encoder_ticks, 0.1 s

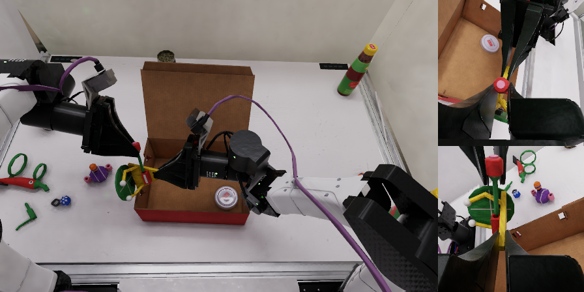R joints 45 102 47 54 -36 30, 248 107 169, 16 99 -2, 85 -14 -51, 7. L joints 0 100 85 -86 73 65, 277 155 219, -5 -95 -30, -81 -14 57, 16. Camera -1 5 702, 51 -4 -86, -2 -100 4
2565,3212,2585,2666,1642,2390,7,2049,3185,3016,1075,2875,2785,16

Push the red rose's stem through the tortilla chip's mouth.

2566,3212,2582,2686,1652,2390,0,2043,3147,2951,1144,2871,2759,0
